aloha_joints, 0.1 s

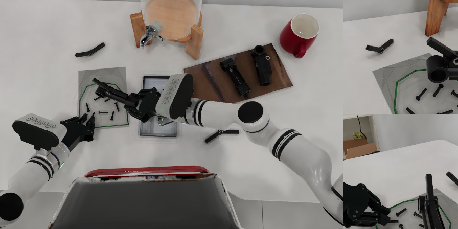R joints 29 117 -129 -52 115 28 -91, 364 82 59, 31 78 -54, 90 -42 -8, 30. L joints 23 -117 110 88 -50 -24 48, 330 205 24, 70 -26 -67, -35 -94 -1, 14. Camera 105 -15 796, 29 0 -96, -1 -100 0
[0.403, -2.049, 1.920, 1.528, -0.880, -0.413, 0.829, 0.22, 0.508, 2.037, -2.245, -0.900, 2.000, 0.483, -1.581, 0.48]

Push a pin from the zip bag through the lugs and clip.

[0.368, -2.010, 1.975, 1.491, -0.873, -0.349, 0.761, 0.22, 0.508, 2.037, -2.245, -0.900, 2.000, 0.483, -1.581, 0.00]
